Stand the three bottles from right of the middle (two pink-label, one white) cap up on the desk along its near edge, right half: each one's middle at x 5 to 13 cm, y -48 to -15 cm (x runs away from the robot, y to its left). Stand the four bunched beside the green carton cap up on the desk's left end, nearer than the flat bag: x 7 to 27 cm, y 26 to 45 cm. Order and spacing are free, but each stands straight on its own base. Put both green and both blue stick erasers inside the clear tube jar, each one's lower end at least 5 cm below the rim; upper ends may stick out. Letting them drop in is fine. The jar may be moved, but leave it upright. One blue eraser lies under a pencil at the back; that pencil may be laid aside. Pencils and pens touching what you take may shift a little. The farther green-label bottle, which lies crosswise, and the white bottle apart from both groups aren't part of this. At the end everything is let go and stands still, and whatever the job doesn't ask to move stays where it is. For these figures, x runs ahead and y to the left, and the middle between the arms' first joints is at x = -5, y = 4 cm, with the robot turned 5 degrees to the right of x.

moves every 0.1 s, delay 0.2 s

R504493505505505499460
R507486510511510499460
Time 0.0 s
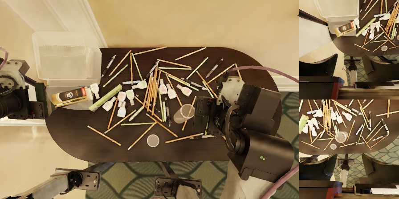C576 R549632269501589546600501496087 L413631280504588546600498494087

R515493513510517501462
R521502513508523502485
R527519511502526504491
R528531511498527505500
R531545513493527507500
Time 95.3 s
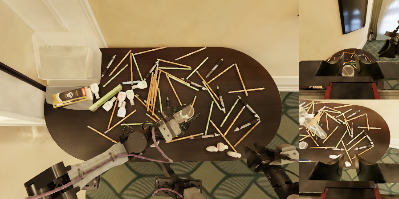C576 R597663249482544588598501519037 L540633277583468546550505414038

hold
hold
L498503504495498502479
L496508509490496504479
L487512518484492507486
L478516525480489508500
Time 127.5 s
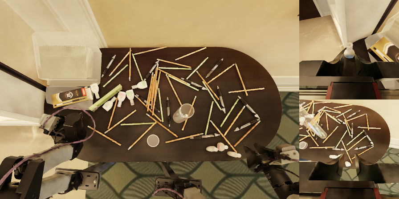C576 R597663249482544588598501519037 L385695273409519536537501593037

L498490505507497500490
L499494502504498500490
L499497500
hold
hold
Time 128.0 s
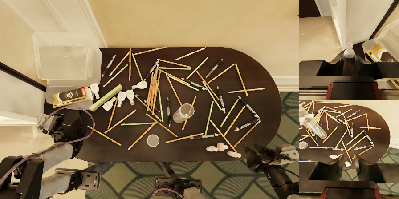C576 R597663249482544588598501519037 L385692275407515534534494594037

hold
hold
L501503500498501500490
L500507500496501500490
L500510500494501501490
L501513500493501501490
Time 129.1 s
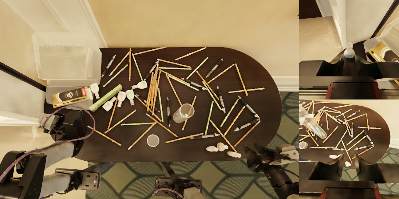C576 R597663249482544588598501519037 L385695275407516533533497594037

L501507500495501500490
L501508499495501500490
L501508498495501500490
L501508498495501500490
L501507498495501500490
L501506499496501500490
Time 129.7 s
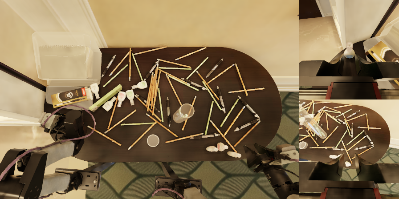C576 R597663249482544588598501519037 L385695276407516533533498594037

L501504500
L501502500
hold
hold
hold
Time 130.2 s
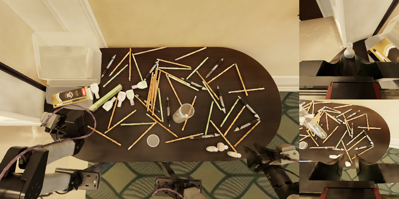C576 R597663249482544588598501519037 L385697275407517532533502594037

L500500501500501500516
L500500501500501500516
L500500501500501500514
hold
hold
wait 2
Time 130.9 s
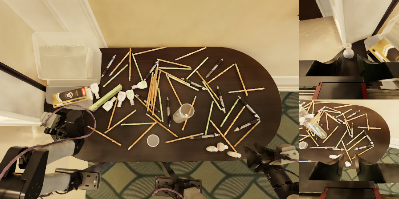C576 R597663249482544588598501519037 L385697276407517533534501594051

L500502498
L500501498
L500496497502500500500
L500490497505499499500
L500477498511499499500
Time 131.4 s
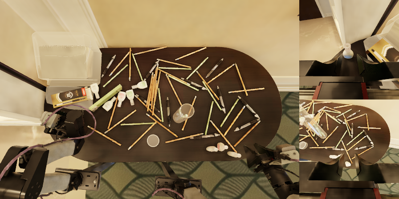C576 R597663249482544588598501519037 L385697276407517533534501594051

L500464500518499498500
L500451499525500497500
L501443498529500496500
L508432498535503495500
L515426498538506494500
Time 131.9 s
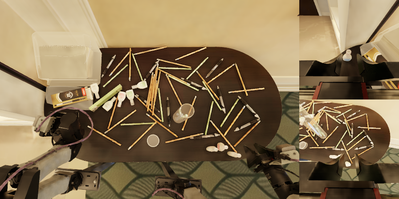C576 R597663249482544588598501519037 L385686276408513536534483593051

L539445496532518492500
L557465494525528492500
L571503495507536498500
L575529497493540504500
L577540504482542512500
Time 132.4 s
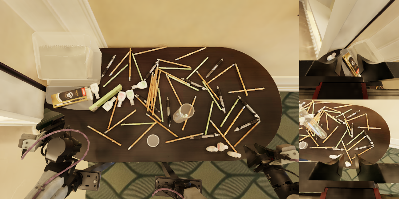C576 R597663249482544588598501519037 L399661275420500560548440564051

L578538509478544517500
L577533517474544521500
L579534521471545524500
L580524530472543522500
L583514535474542517500
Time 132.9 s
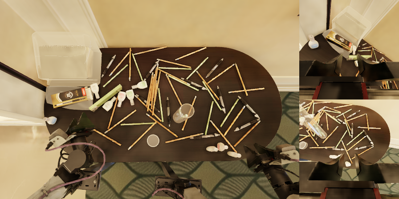C576 R597663249482544588598501519037 L428675278461509592584464539051

L578513534476540514500
L570515530477538512500
L556519524478535509500
L547523519478534508500
L531522513481527505500
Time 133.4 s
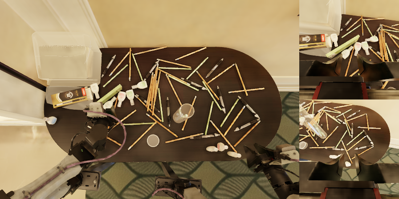C576 R597663249482544588598501519037 L455684291501537593600493502051

L522520509484521503500
L513511507491511501500
L508503509497504499500
L507495509
L506490509502500497500
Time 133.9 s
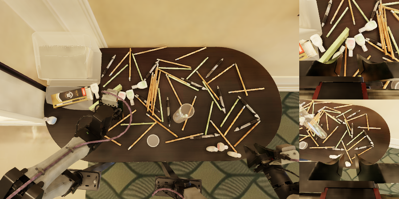C576 R597663249482544588598501519037 L463695296518557580598499479051

L507487510503500497500
L507486510503500497500
L506486510503500497500
L506487509503500497500
L504490507502500497500
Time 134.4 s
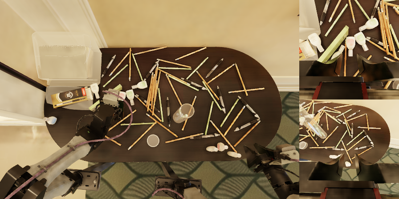C576 R597663249482544588598501519037 L463695296518558579598499478051

L503495503
L502497501
L502498501
L501498501
L501498500
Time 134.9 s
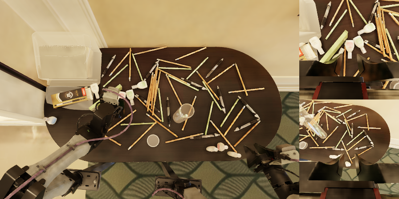C576 R597663249482544588598501519037 L464693298519557580598498478051

hold
hold
L500499500500500500470
L500499500500500500470
L500499500500500500481
hold
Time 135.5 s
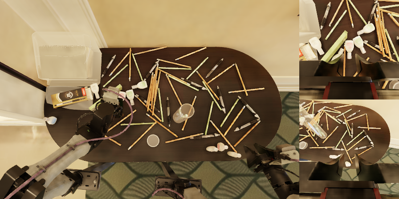C576 R597663249482544588598501519037 L464693298520556580598497478031

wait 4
L500506500498499501500
L500512501497499502500
L500516501496499502500
L499522500495500503500
L499522498495500503500
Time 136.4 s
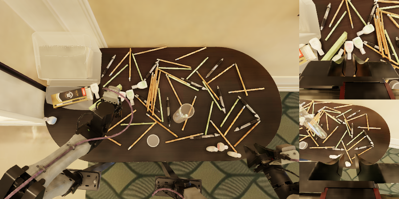C576 R597663249482544588598501519037 L465693299519557580598498478022

L499518499496499503500
L500514500497499502500
L500512501497499502500
L500512499497500502500
L499512498497500502500
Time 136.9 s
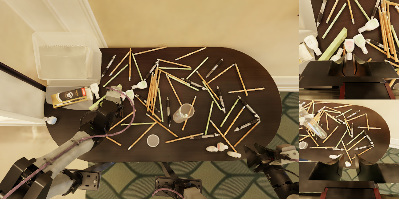C576 R597663249482544588598501519037 L465698299518561578598499478022

L498512497497500502500
L498511498497499502500
L498510498497499501500
L498510498
L498510497
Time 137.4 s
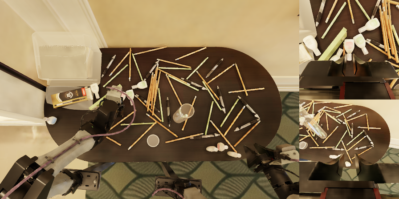C576 R597663249482544588598501519037 L465699299518561577598500478022

L498509497
L498505498
L499503499
L499502499
L499502499
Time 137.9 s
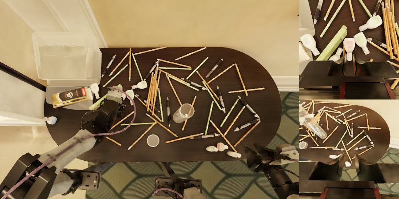C576 R597663249482544588598501519037 L465701298517563576598500479022

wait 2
L499501499500500501478
L499501499500500501478
L500501499500501501484
L500501499500501501484
L500501499500501501484
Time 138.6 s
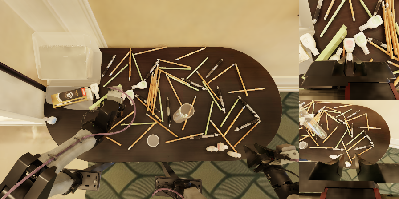C576 R597663249482544588598501519037 L465701298517563576598500479016

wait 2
L500495499502500499490
L500489499503500498490
L496479497505500500490
L492469496507500501490
L482455489510503507490
L473447485512506514490
L455451469511511528490
L440459457508514540490
L428473447505515548490
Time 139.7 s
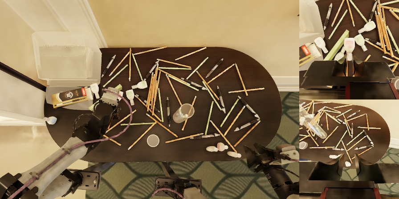C576 R597663249482544588598501519037 L461688295518557580597506474015

L424483443502515552490
L422492445499512552490
L421495449497509551490
L424498461492505549490
L426500470487501547490
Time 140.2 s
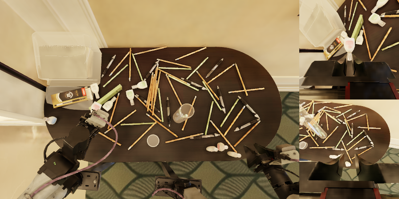C576 R597663249482544588598501519037 L438675277506554584577551461015

L431502481477498547490
L438500488469498546490
L448494497463500543490
L453491501460503540490
L459494501458507536490
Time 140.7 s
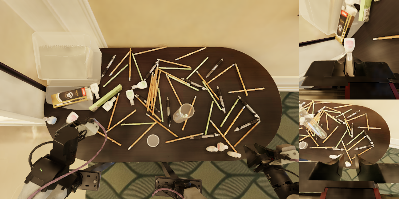C576 R597663249482544588598501519037 L414676269475569568543571444016

L463497499455510533490
L470499498456513529490
L475501498456515526490
L481505497461513520490
L486506497467511516490
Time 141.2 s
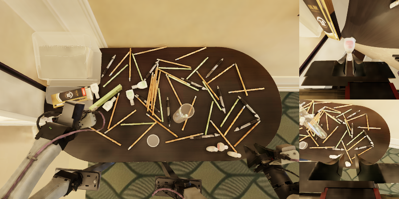C576 R597663249482544588598501519037 L402681273450582529514541410016

L491505498479507511490
L494503499488503507490
L494497498494502506490
L494493498496501505490
L494490498497501505490
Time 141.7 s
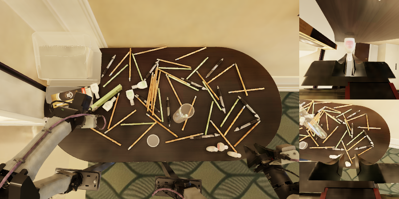C576 R597663249482544588598501519037 L400688274443582509503513401016

L494490498497501505490
L494490498497501505490
L494491497497501505490
L494492496497501505490
L495494496497501504490
L497496497497501503490
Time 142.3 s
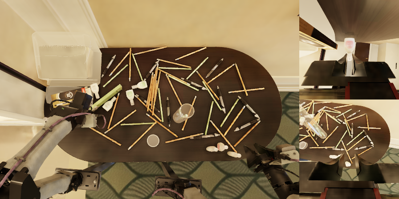C576 R597663249482544588598501519037 L400687274442581509502512401016

L498497498
hold
hold
hold
hold
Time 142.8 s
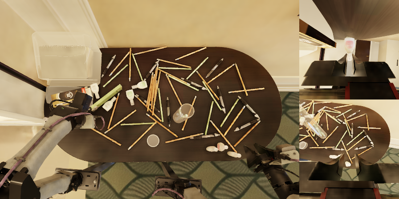C576 R597663249482544588598501519037 L398685273439579507501509400016

L501504500499500500490
L501508500497499500490
L501511500496499501490
L501512501495500501490
L501510500496500500490
L501508501497500500490
L501506502
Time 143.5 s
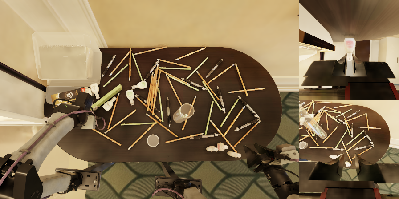C576 R597663249482544588598501519037 L398689273438579502501503400016

L501506502499500500490
L501504501
L501503502
L501502502
L501502502
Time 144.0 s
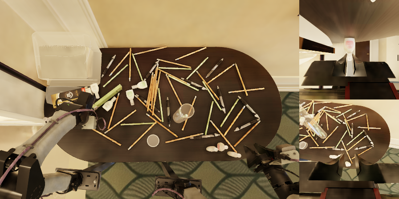C576 R597663249482544588598501519037 L398690273438578500500500400016

L501502502
L501502502
L501501502
L501501502
L501501502
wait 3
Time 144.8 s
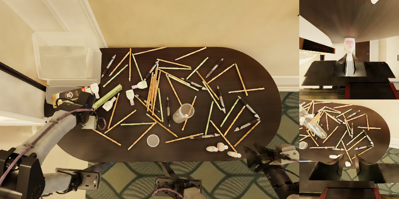C576 R597663249482544588598501519037 L398691273438578500500501400016

hold
hold
L500500499500499500521
L500500499500499500521
L500500499500499500519
hold
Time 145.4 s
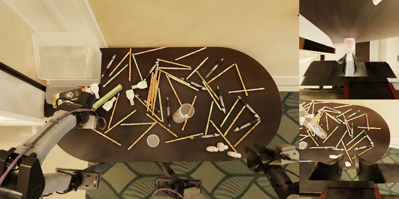C576 R597663249482544588598501519037 L398691273438578500500501400026

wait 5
L500495499502500499500
L500491499504500499500
L506483502511500495500
L511475505519500492500
L526474506527500484500
L541481506532501477500
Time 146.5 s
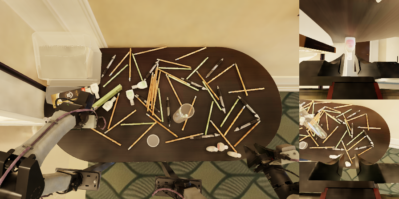C576 R597663249482544588598501519037 L399689274439579503501505400036

L556495505533499467500
L563505504533496459500
L571509507530494453500
L578510509527494449500
L585506519522492445500
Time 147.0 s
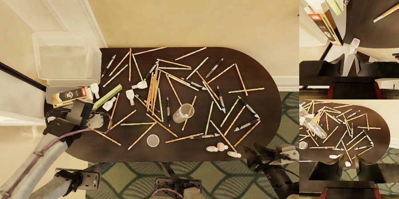C576 R597663249482544588598501519037 L413681275462586535509541409036

L588503527518491443500
L585494541514487441500
L582487551512486440500
L572482558508485441500
L564474562508484442500
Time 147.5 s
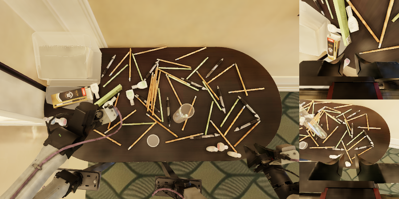C576 R597663249482544588598501519037 L438684281505586551547543423036

L552477557506488451500
L546483550504492460500
L534495537502498476500
L524504527500501488500
L517503519502503494500
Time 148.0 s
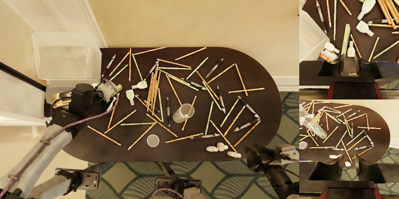C576 R597663249482544588598501519037 L452686297532577554578511438036

L514500515503503495500
L513493512505503494500
L513488513506503494500
L513486513507503493500
L513486512507503493500
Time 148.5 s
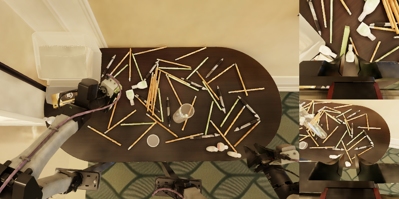C576 R597663249482544588598501519037 L454692300533580550579505439036

L513488511506503494500
L513488511507503494500
L512488511506503494500
L509489510506502495500
L506492507504502497500
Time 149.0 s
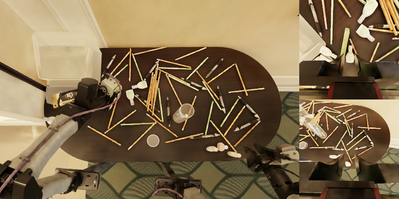C576 R597663249482544588598501519037 L455690301535579551579505439036

L504495504503501498500
L501497502
L500498501
hold
hold
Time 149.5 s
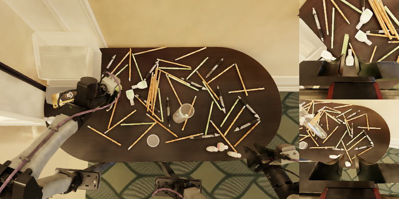C576 R597663249482544588598501519037 L457688303539575554578504438036

hold
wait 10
L499500499500500501485
L499500499499500501485
L499500499499500501491
hold
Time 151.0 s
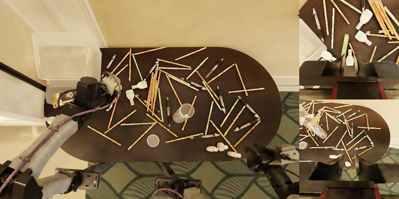C576 R597663249482544588598501519037 L457688303539575554578504438026

hold
hold
L499501500
L500502500500501501500
L500509501498501501500
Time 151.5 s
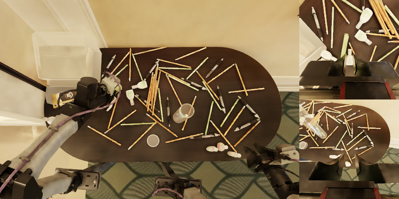C576 R597663249482544588598501519037 L457689303539575553578504437021

L500515500496500502500
L500521500495500502500
L500527500493501503500
L499530499492500503500
L499528500493500503500
L499524499494501503500
L499521500495500502500
